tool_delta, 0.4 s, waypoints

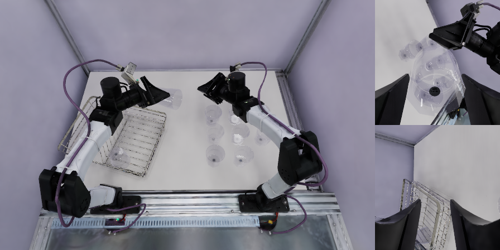R 64 721 596, -55 37 75, 58 82 2, 44. L -102 651 515, 76 18 62, 52 -75 -42, 73. Camera 960, -1 86 51, 100 1 0

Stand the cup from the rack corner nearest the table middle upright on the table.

R526442464530500538501 L534523567470494433459
